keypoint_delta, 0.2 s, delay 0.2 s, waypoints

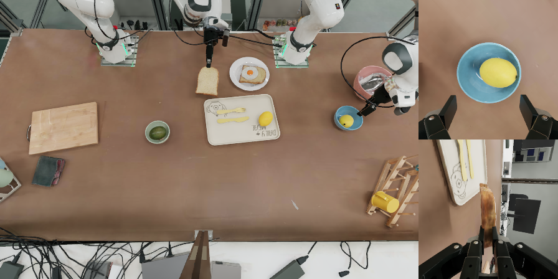R 6 880 694, -8 34 -94, -2 -94 -34, 13. L 734 880 460, 0 100 0, -67 0 -74, 83. Camera 1035, 1 95 33, 100 -1 0

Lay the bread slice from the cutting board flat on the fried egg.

R550501530538494498542502502 L498500499503501501503499501
